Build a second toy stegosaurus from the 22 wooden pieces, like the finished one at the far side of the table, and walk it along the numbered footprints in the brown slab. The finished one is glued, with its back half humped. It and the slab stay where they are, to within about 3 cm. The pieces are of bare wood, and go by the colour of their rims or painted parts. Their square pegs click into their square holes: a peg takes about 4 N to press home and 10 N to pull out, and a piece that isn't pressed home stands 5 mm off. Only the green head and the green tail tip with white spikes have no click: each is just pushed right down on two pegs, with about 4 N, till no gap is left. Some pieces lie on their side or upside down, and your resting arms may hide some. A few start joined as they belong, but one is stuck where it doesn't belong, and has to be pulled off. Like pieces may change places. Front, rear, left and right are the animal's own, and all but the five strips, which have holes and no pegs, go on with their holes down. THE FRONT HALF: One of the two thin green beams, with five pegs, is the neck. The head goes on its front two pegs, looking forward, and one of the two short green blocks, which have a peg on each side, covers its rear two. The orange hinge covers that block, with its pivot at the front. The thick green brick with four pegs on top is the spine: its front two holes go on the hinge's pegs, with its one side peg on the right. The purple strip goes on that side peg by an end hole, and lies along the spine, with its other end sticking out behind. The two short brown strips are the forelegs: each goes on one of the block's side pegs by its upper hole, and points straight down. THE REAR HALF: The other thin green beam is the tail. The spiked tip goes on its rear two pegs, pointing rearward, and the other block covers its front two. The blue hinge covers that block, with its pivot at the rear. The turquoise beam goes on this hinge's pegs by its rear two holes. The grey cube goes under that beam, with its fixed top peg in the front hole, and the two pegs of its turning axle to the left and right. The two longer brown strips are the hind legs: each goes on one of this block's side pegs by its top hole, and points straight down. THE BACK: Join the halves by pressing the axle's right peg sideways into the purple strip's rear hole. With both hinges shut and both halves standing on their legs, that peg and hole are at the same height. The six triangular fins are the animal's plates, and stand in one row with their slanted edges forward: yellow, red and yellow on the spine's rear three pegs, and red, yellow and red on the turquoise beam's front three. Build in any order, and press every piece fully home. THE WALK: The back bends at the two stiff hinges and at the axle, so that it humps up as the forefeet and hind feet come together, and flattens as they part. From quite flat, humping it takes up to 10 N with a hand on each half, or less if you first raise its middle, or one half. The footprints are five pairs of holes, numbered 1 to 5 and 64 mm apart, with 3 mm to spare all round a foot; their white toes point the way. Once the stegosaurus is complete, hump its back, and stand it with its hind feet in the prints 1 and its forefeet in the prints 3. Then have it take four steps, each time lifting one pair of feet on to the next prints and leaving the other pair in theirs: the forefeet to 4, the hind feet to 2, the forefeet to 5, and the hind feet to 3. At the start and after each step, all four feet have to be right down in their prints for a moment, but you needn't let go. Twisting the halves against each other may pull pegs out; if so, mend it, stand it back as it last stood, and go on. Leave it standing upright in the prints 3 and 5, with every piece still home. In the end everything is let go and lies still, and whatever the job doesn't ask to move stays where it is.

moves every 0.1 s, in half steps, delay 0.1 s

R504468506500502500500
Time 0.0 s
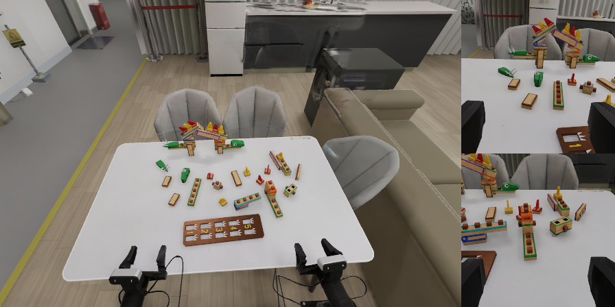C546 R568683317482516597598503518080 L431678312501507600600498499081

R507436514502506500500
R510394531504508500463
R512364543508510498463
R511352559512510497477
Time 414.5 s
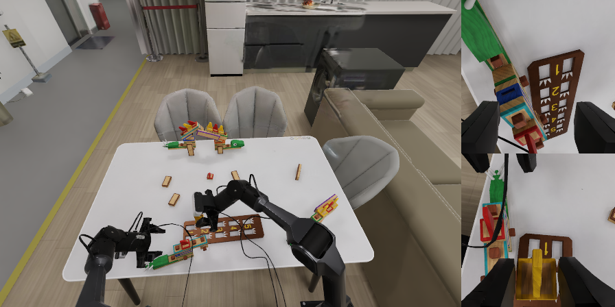C546 R468681336434574489477495597030 L436694321542585531492469595057

R487532437484482505490 L552504469474484459500
R487538439484484505490 L552502471474482457500
R491534447484488503490 L550500470476486461500
R492538454482490501490 L552500471478488461500
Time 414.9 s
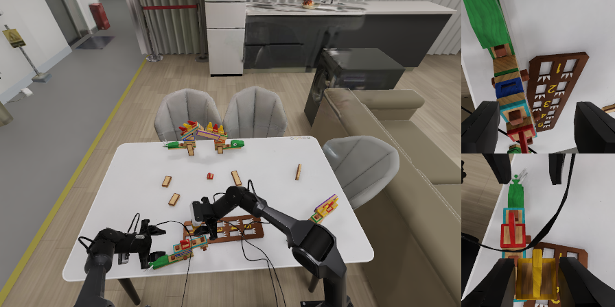C546 R466684330433572484470493595030 L438695321546583532477477595057

R492538460482494501490 L552500469478490461500
R494538464482494499490 L552498471480492463500
R494540466482496499490 L550496470480494465500
R496540468480496497490 L550496470482496465500
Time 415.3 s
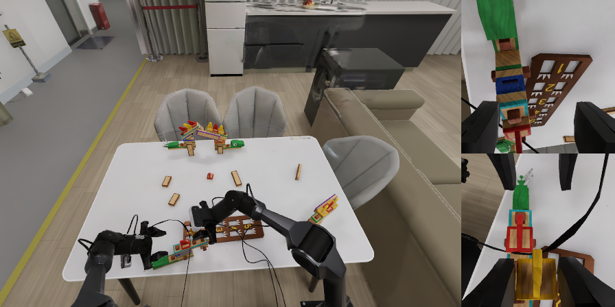C546 R465686329432572484468492595030 L439696321550581532468483593057

R496544468478496497490 L548496470482498465500
R498540468478496497490 L548494470484500467500
R498544468478496497490 L548496470484502467500
R498546468478496495490 L550500468484504465500
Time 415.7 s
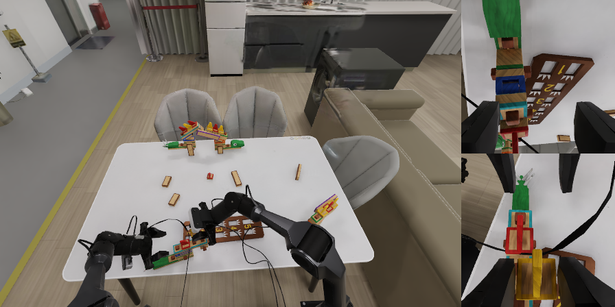C546 R464688329432571484468491594030 L439698321552580531464487592057

R498544468478496495490 L550500470486506467500
R498540468478496495490 L548494470490508469500
R500536468478496497490 L548488470491508472500
R500532468478496497490 L546484470491506474500
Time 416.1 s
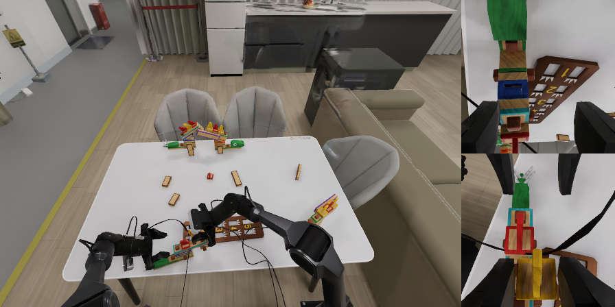C546 R464690328432571484468491594030 L439699321554578530463490592057

R502532468478496497490 L548484470491506474500
R502532468478498495490 L547484472489508473500
R502530468478498495490 L543484474491508478500
R501526474482498495490 L533486478493508482500
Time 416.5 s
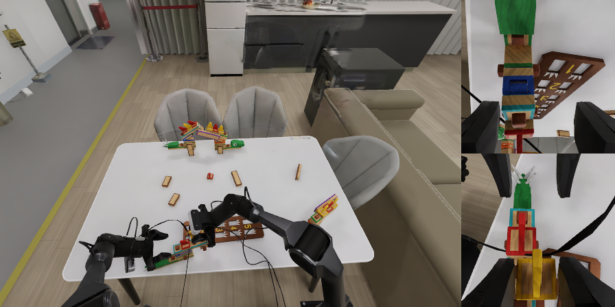C546 R464692327432571482468494595030 L442699320559576529463494593057

R501514480486498497490 L525490481495506486500
R503506486492498498490 L517492487496504492500
R502502492 L510494493498504496500
R502500496 L504496496
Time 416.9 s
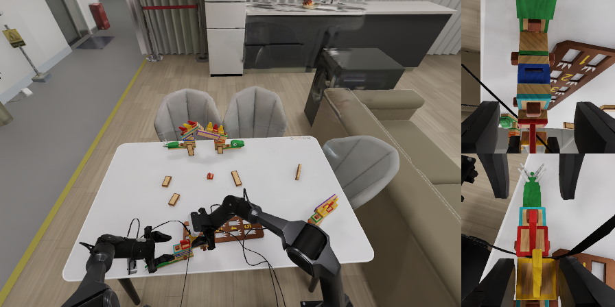C546 R464694325433571477468499595030 L445698318563573526465498593057

hold
hold
hold
hold
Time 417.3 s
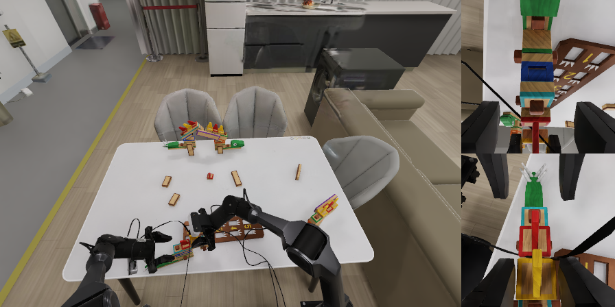C546 R464694325433571477468500595030 L445697317564573525465498594057

L508508502500500500500
L518516505498502498500
L524524507
L523530511498502496500
L515526511
L514524509
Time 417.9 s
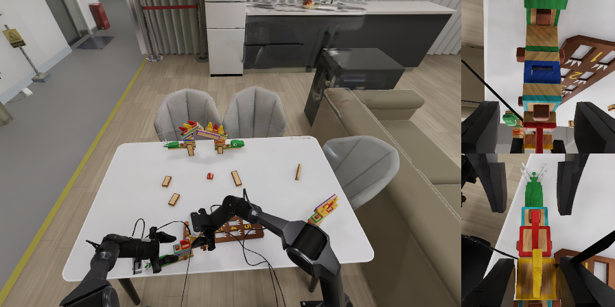C546 R464694325433571477468500595031 L449700318566571523467501594057

L512522509
L512522507
L512520507500500500500
L512520505
